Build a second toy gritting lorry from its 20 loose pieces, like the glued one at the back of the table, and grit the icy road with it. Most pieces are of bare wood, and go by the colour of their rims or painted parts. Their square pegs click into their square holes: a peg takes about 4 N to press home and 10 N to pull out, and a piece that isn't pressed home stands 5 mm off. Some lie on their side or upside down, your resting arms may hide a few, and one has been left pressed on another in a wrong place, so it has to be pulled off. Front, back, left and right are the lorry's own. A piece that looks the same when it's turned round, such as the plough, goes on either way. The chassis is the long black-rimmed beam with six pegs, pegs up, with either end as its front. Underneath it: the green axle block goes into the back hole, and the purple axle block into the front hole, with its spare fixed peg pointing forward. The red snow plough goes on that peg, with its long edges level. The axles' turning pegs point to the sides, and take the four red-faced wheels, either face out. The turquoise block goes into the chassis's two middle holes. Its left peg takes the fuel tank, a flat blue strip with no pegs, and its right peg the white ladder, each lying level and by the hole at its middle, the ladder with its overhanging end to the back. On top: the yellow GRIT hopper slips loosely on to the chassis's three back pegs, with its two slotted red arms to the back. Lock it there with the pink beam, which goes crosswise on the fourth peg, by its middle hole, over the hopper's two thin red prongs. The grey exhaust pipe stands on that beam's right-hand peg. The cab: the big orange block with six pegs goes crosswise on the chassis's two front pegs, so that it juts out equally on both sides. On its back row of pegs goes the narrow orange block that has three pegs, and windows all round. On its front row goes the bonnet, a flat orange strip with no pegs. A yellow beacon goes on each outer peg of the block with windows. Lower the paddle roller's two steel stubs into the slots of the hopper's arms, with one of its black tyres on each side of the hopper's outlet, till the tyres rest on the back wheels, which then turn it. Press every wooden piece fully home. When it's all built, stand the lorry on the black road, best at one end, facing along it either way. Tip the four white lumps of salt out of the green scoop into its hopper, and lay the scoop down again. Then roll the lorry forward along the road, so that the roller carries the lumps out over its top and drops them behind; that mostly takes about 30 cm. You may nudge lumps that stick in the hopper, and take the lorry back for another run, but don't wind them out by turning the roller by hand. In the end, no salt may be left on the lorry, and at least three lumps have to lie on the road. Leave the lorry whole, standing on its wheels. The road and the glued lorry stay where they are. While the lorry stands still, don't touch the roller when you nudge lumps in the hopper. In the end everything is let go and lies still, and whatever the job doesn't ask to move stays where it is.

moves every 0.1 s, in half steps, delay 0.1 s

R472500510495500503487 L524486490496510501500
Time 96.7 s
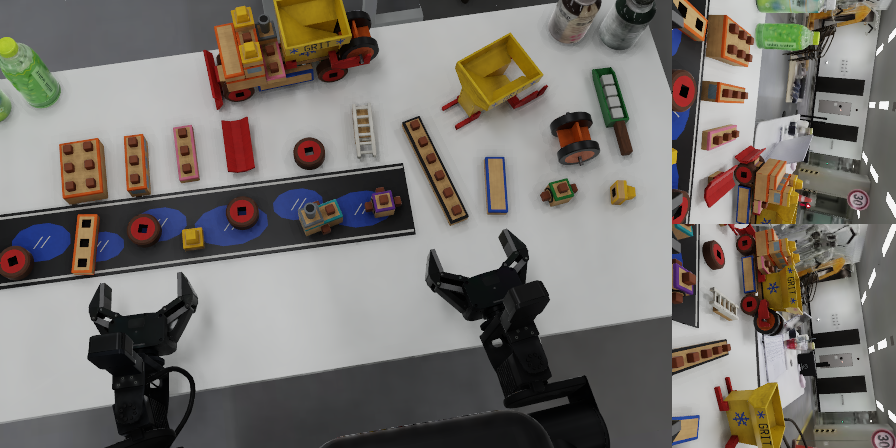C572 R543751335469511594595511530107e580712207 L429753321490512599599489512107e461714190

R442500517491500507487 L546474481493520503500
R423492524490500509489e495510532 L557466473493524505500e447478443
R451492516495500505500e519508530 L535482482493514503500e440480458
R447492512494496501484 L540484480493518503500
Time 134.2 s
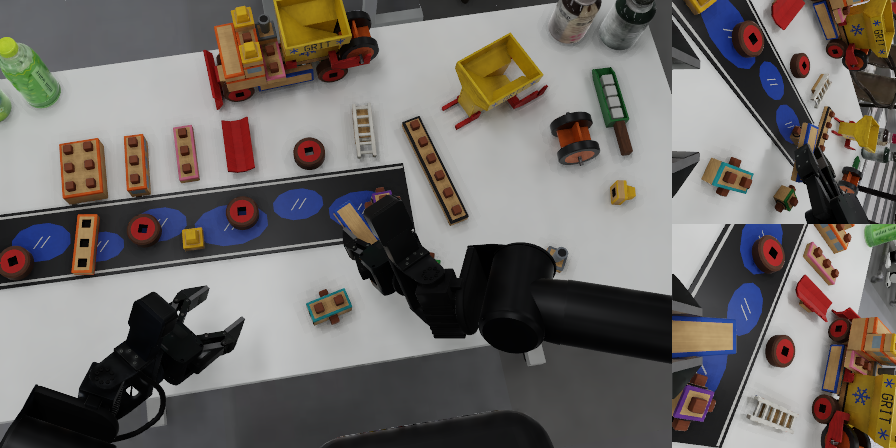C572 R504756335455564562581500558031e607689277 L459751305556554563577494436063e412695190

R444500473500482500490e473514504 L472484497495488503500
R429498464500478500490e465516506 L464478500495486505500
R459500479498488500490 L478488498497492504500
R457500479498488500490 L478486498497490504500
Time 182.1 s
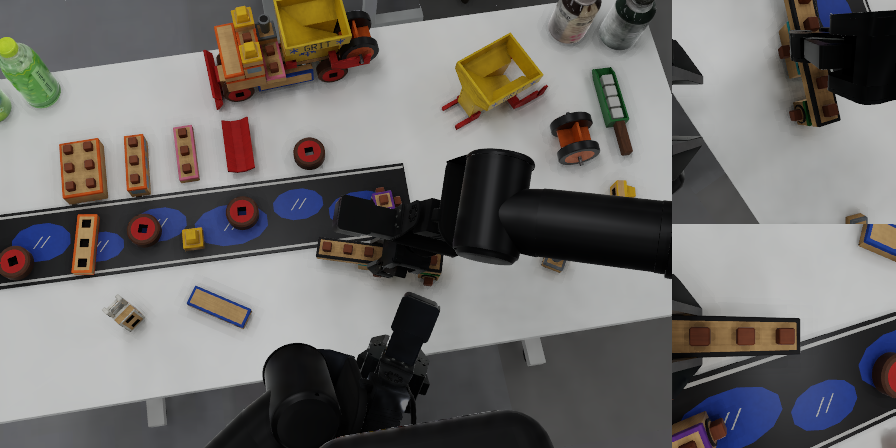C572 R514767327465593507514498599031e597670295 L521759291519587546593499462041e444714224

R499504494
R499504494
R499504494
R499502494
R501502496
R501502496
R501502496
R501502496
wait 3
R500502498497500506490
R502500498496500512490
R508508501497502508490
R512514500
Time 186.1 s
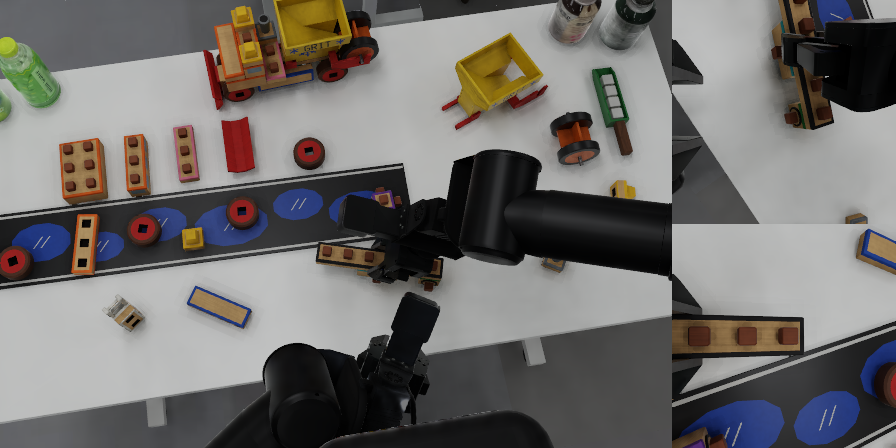C572 R514768325462592501514504599031e600670294 L521759291519587546593499462041e443713226

hold
R524484502503514505490 L493500529502514498500
R548470506507530507490 L486502559505528497500
R540482501503520505490 L479498553506518501500
R535480496503520505490 L481498552504518501500
R547470500507530507490 L489502557503530496500
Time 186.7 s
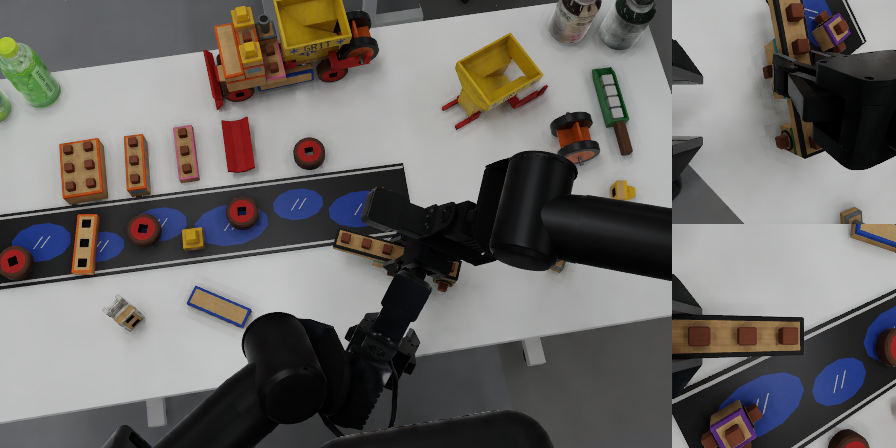C572 R520763327459591511528501596031e608669290 L520759299528585544586498450041e438710234

R562466502507534509490 L473500579506532499500
R561466498507534509490 L475498579506532499500
R537480496503520505490 L484496550506518499500
R535480496503520507490 L484498550506518499500
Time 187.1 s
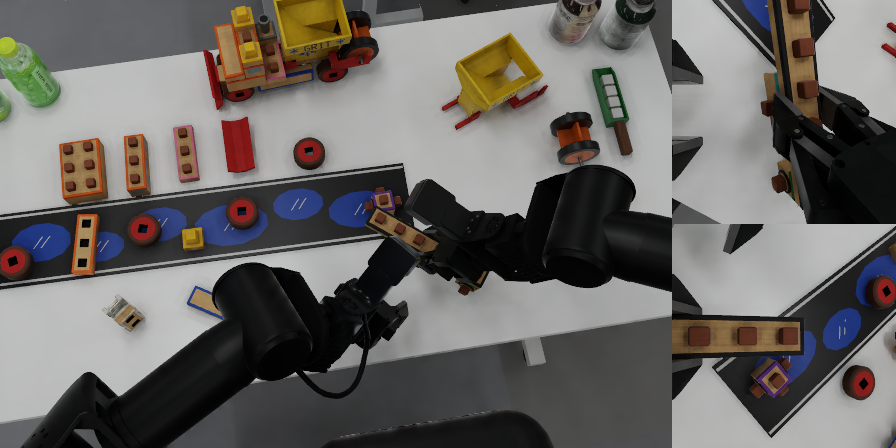C572 R532756328459587527550497586031e622667281 L516759313539583540573498432041e430700248

R547470500507528509490 L487504555503530496500
R541482499503520505490 L480500547504518501500
R537482496503520505490 L482498550504518501500
R547470500507528507490 L489502555503528496500
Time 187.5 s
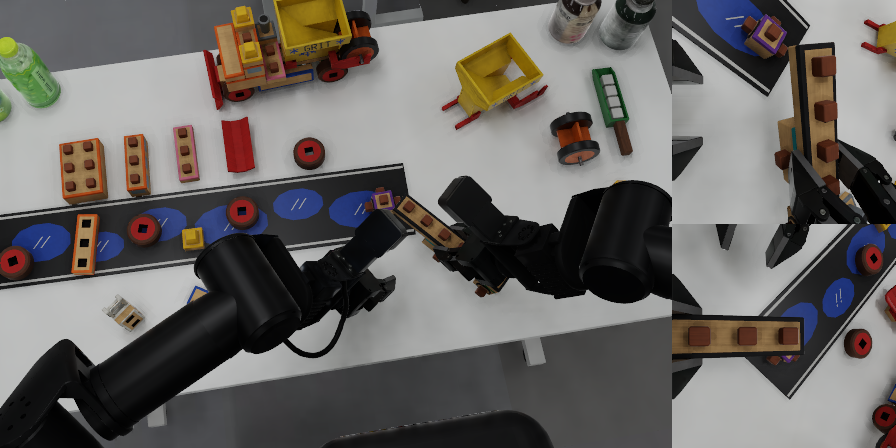C572 R539750329460584537564497577031e629665274 L515760321549581532560496420041e427693255

R539482498503520505490 L482500548506516501500
R537482496503520505490e527494462 L482502548504518501500
R547470500507530509490e534486451 L487504557503530496500
R537484498503520505490 L484500548504518501500
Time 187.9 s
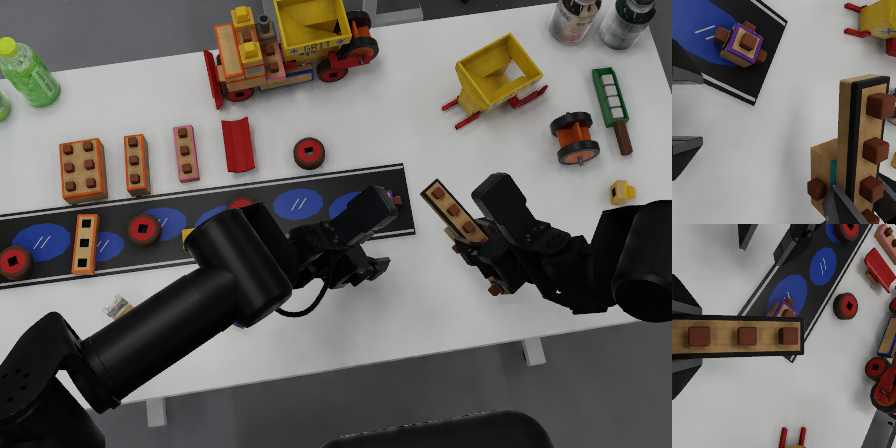C572 R547745330463580547576496565031e635662268 L513760330555580526547497412041e427688260

R533488495501516504490 L487500540504516501500
R535480498505520507490 L494502537503522496500
R541480499505522505490 L486502546502518498500
R521492493502512502490 L493502527502510500500
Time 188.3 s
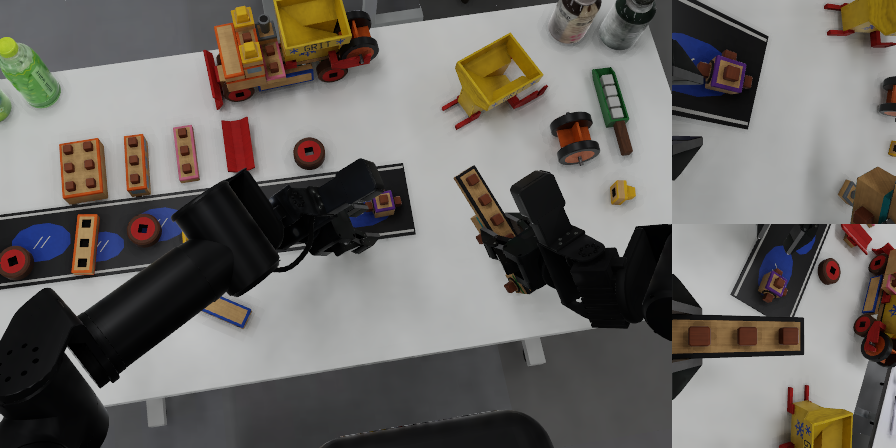C572 R556740330469577556586497552031e640658261 L509761340559578519533498406041e430684266

R517494497502510502490 L496500522502508500505
R518492499502510502490 L497502520500512498505
R519492497500510502490 L496500524500510498500
R515492496500508502490 L497502520502508500500
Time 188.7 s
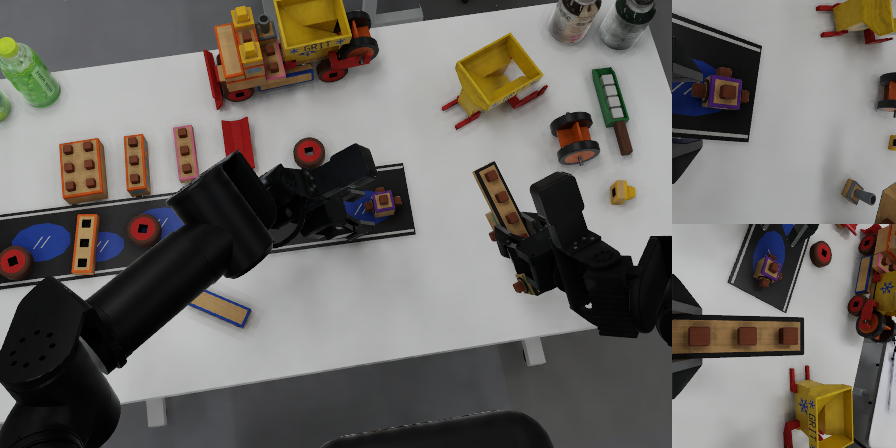C572 R559738330471576559589498546031e641656258 L509761344561577516527499404045e433682269

R512494498502508502490 L497500516502506500500
R512496498502508502490 L498500512500506500500
R513498496500508502490 L498500514500508498500
R513498496500506502490 L500500514500508498500
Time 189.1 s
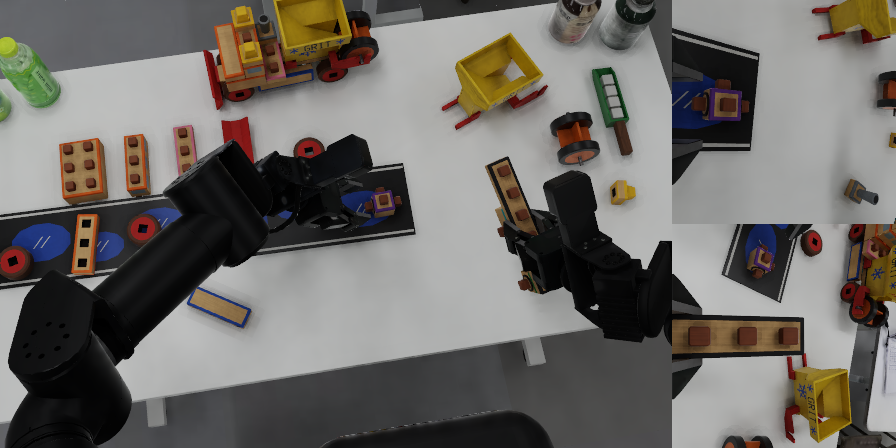C572 R562736331474574562592499540031e642655257 L508760347563577513521500402045e436682271

R509500495 L498502510
R503502494
R499504494
R499504496
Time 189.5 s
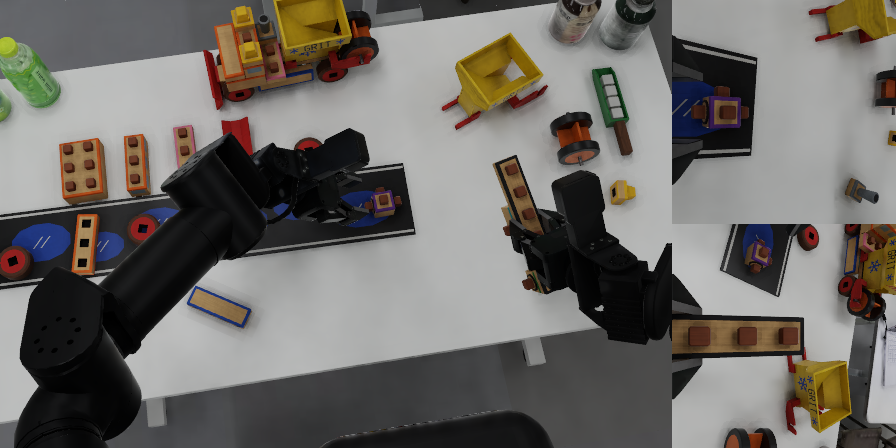C572 R563735331474574562592499539031e643654256 L507761349563577513520500402045e438681272

R501504496
R501504496
R501504496
hold
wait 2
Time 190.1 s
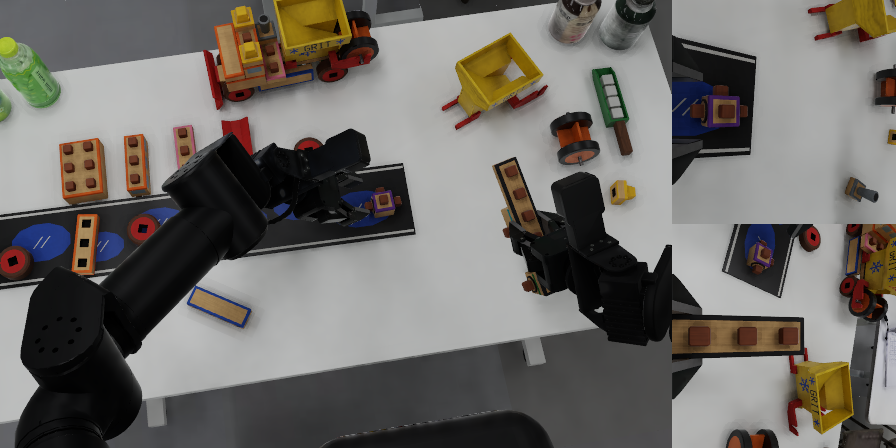C572 R563736330474574562592499539031e643654256 L508761348563577512520499402045e439682272

hold
L512514502
L520524503
L524528500
L518526499
L511516498
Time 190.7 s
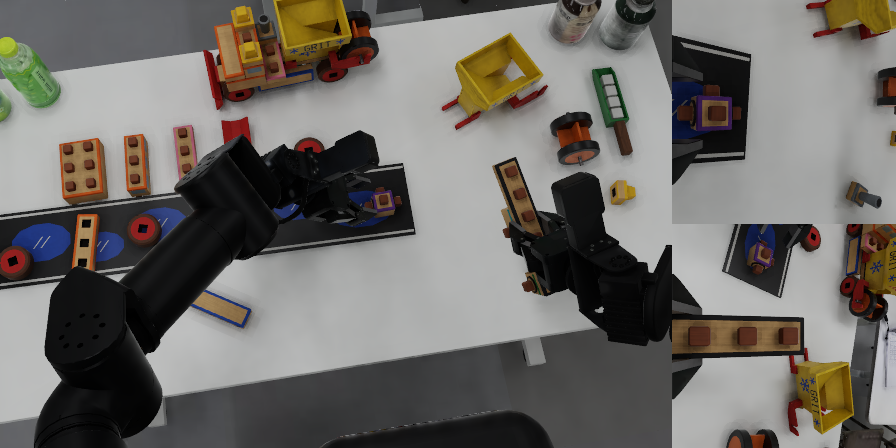C572 R563736330474574562592499539031e643654256 L512765350563577513520500402045e444683272

L509512497
L508514499
L511516498
L509516497
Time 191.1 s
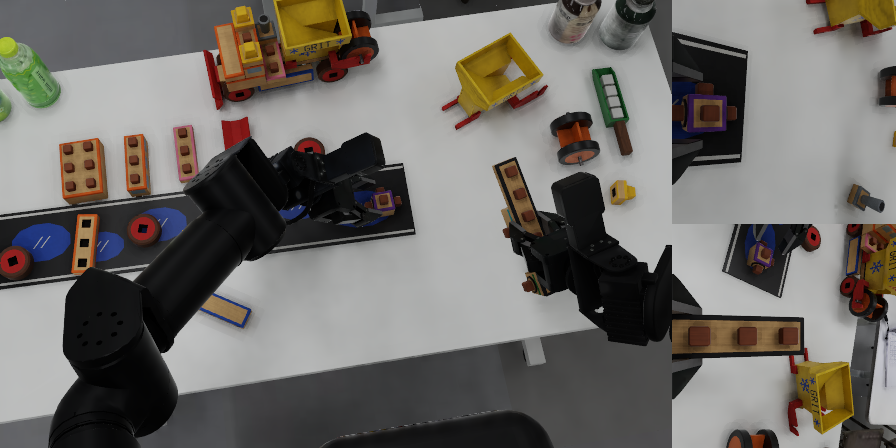C572 R563736330474574562592499539031e643654256 L513767350563577513520500402045e448684273

L508514499
L508510499
L507508497
L503506496500500500460
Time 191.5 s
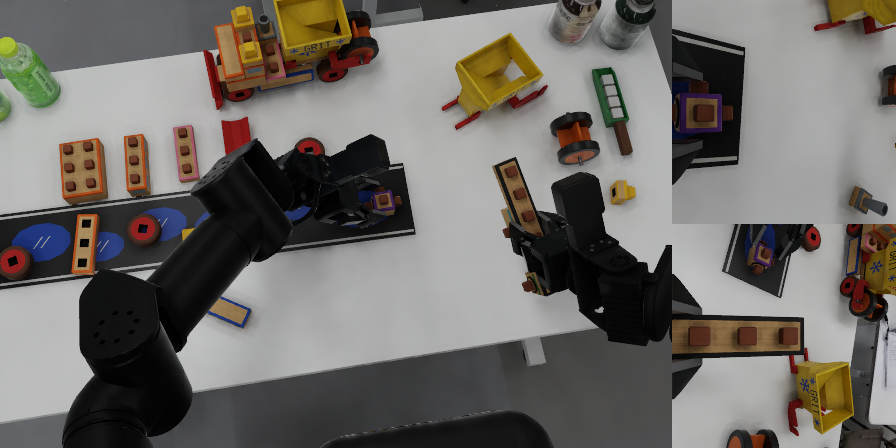C572 R563736330474574562592499539031e643654256 L515768350563577513520500402045e450684273

L500506498500500500460
L500504498500500500467
L500504498500500500470
L498504498500500500470
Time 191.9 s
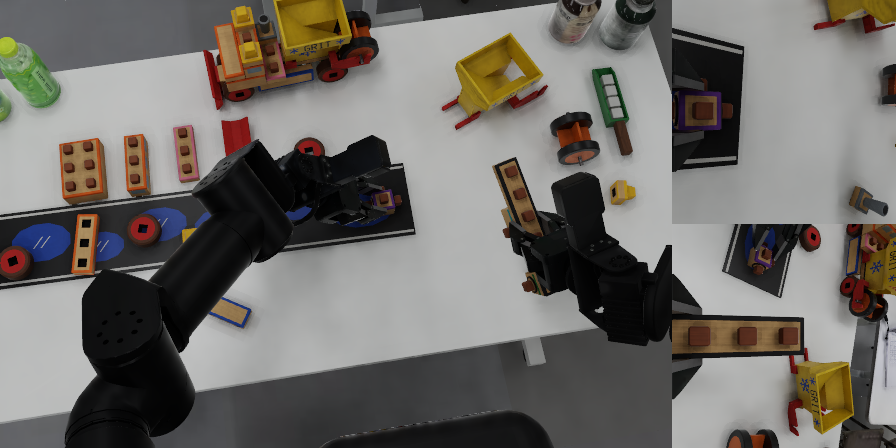C572 R563736330474574562592499539031e643654256 L515769350563576513519500402031e451685273

L498504498500500500470
L498502498
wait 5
L505480483500484500490
L509458467500468500490
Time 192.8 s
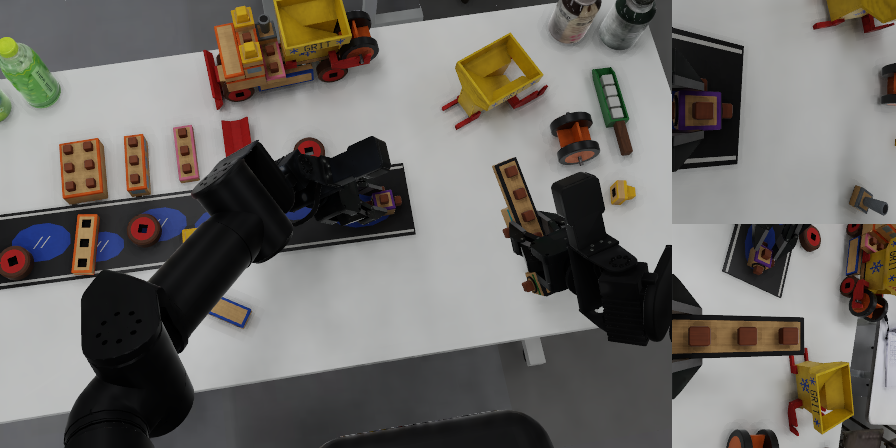C572 R563736330474574562592499539031e643654256 L515769349562577516525500403031e447685271

L517456456500468498490
L521468459503470496490
L521486459501468496490
L519492459501466496490
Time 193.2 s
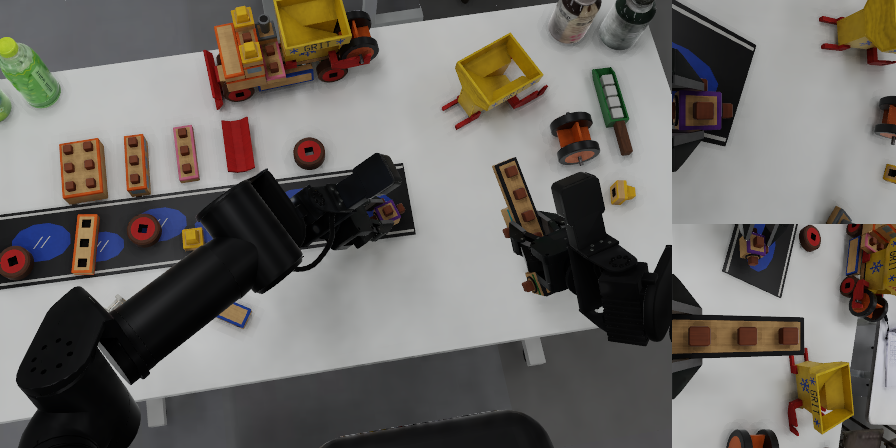C572 R563736330474574562592499539031e643654256 L516764341555577531549501413031e436689265

L521494459500466498490
L521496459500466498490
L521494461501466496490
L523496459501466496490
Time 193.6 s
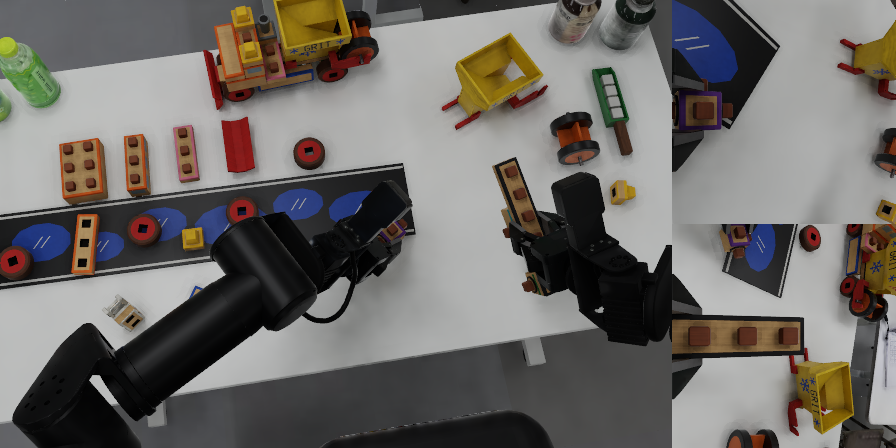C572 R563736330474574562592499539031e643654256 L518764333544577545570502428031e435697256

L523496459501464496490
L523496457499464494490
L521496459499466496490
L518498462499468496490
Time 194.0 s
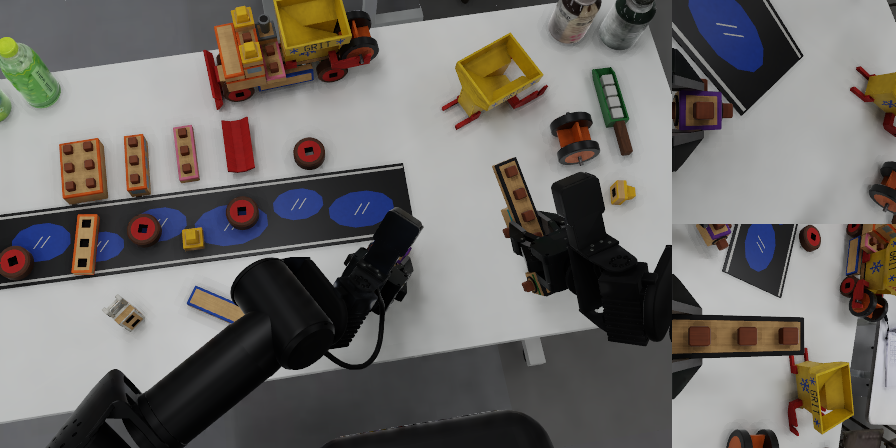C572 R563736330474574562592499539031e643654256 L521765325531577555586502449031e440706245

L516496474501478496490
L512506486501488496490
L509508495501490496490
L505510497500490498490
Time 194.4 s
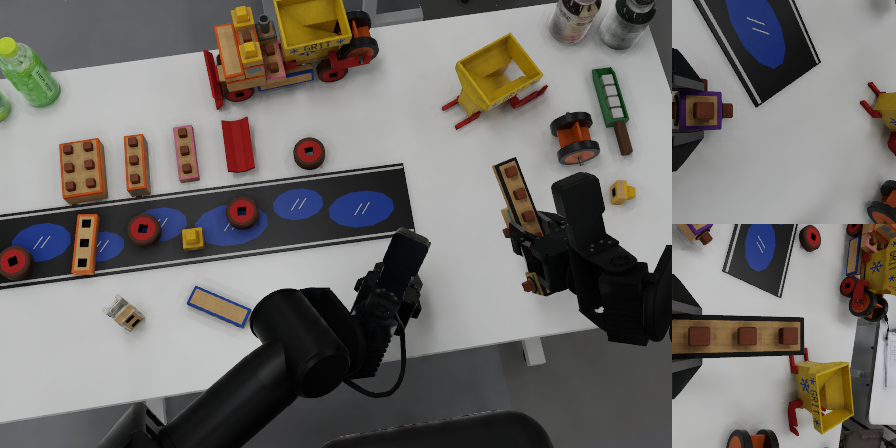C572 R563736330474574562592499539031e643654256 L523766320526577559591500459031e444710239

L505510497500492500490
L504504501
L504504503
L501508506
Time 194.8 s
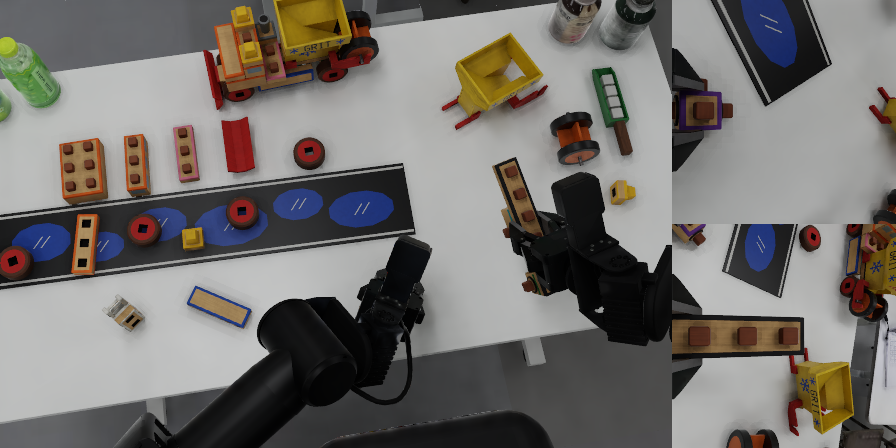C572 R563736330474574562592499539031e643654256 L523768319524577559593501462031e445711237

L501512504e492494511
L501504504e490492513
L497502506
L497502506
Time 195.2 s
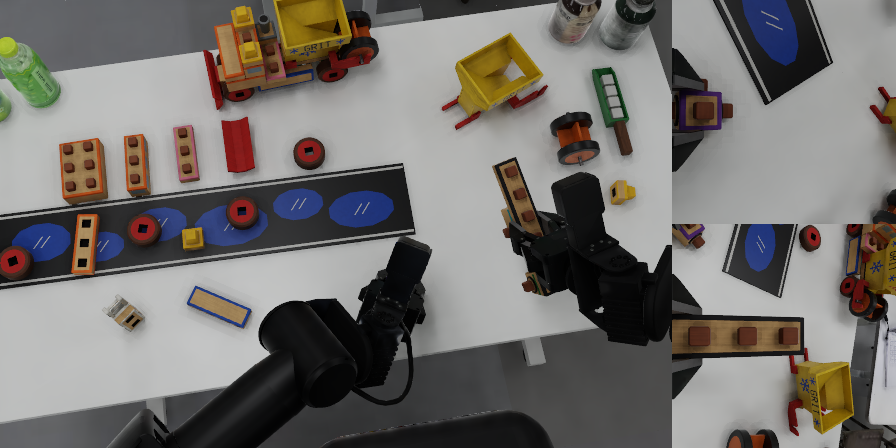C572 R563736330474574562592499539031e643654256 L524770319524577559593500462031e445710238

L497502504
L497502504
L497502504
L497502504
L497502504
L497502504
L497502504
L497502504
L497502504
L497502504
L497502504
R486514490497488495490 L497502504500498500514
R473528481491474490490 L498502502500500500511
R463532478489466490490 L496498499500500500509
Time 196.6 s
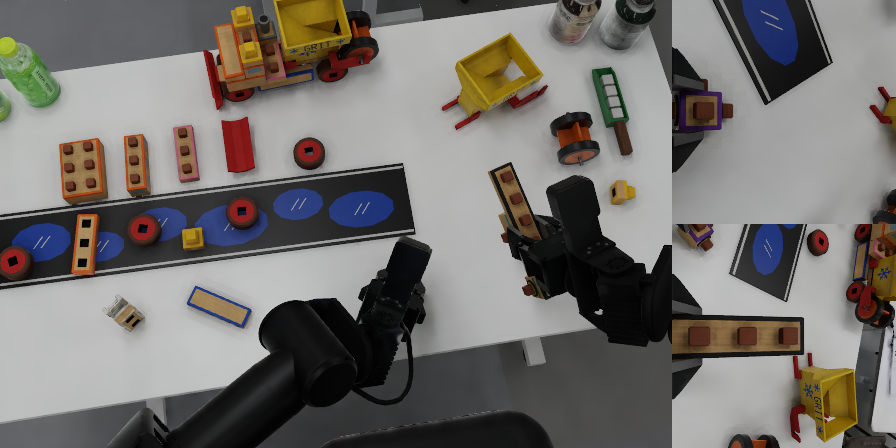C572 R562738328472576559589498545031e642655256 L524770319524577559593500462035e445710238

R464528482491466490490 L498488500
R466530482491468490490 L496474489
R464530482489468490490 L491464482
R464530482489466490490 L485460479500506500500e467490503
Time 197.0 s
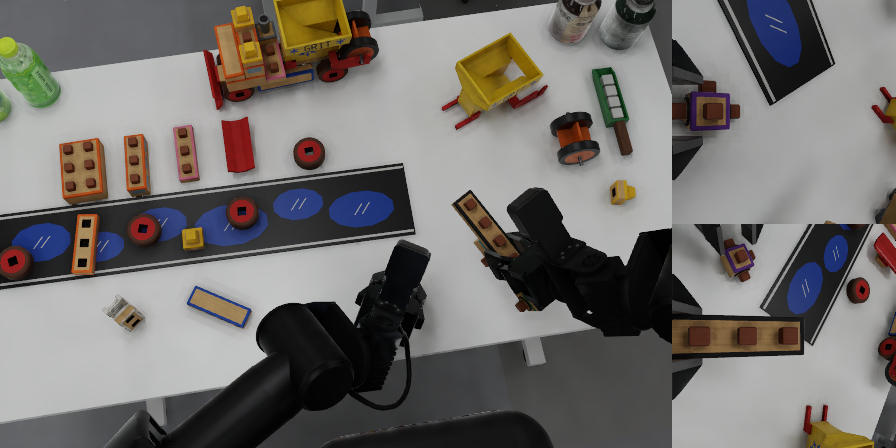C572 R554747322465584542573496568031e639659262 L522767316524577559592500462041e442710238

R464528482491466490490 L483460481496512501500e464484512
R465530480489468490490 L477462490495516505500
R463532480489468490490 L478462496495518505500
R464530482491466490490 L478464498495518505500
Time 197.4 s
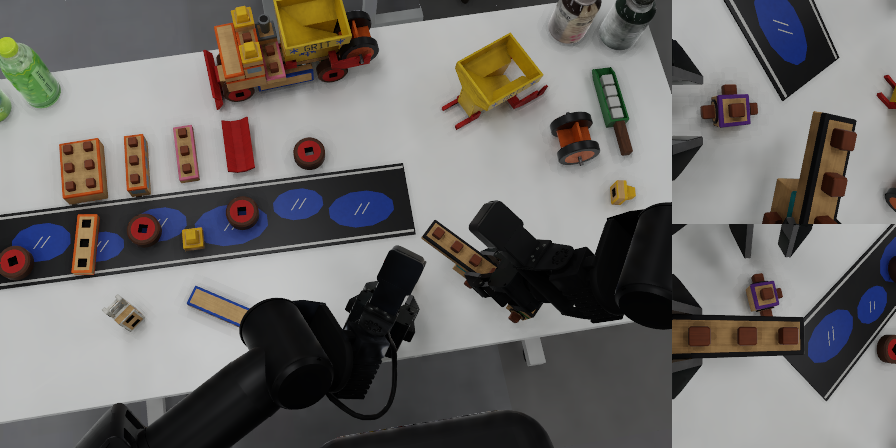C572 R548753318463589527555498584031e633663269 L519761310528581551587500452041e436707239

R467528480491468490490 L480466501497516504500
R477516490495482493490 L487474506500510502500
R486518498496492497490 L489478504500508502500
R494526499498494498490 L492480499498510502500
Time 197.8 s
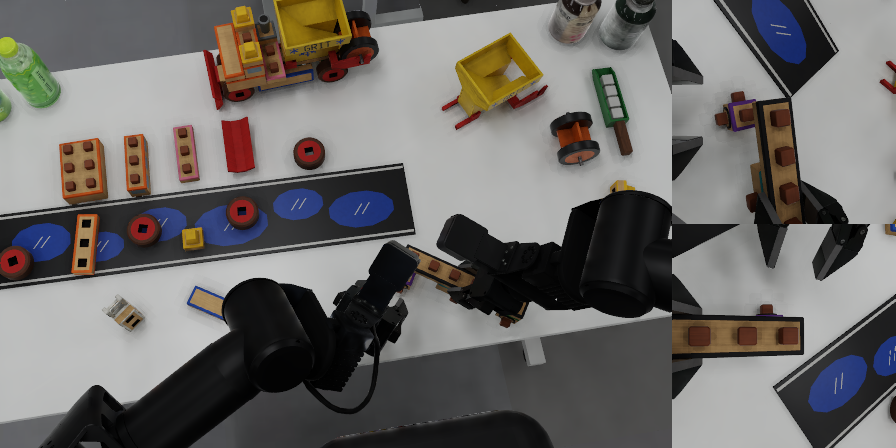C572 R543758315464592517541499591031e628666275 L516757309530584545583501444041e432704243

R494528497498494498490 L491480503498510502500
R493522493 L491480505498508500500
R495512495 L495484507
R496506497 L495486505500504500500
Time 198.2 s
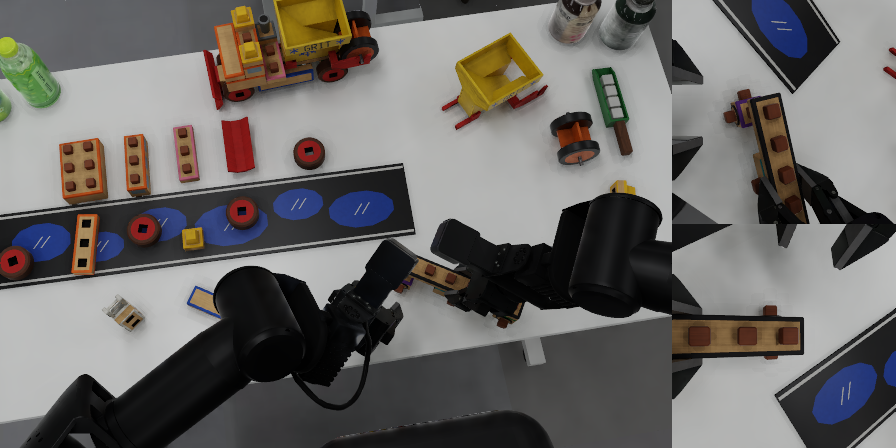C572 R543762314464592515539500592031e627668276 L514755308532585542579500439041e430702245

R498504502 L496484499500508502500
R498506500 L492482501500508502500
R496506497 L492482501498508502500
R496504497 L493484503498506502500
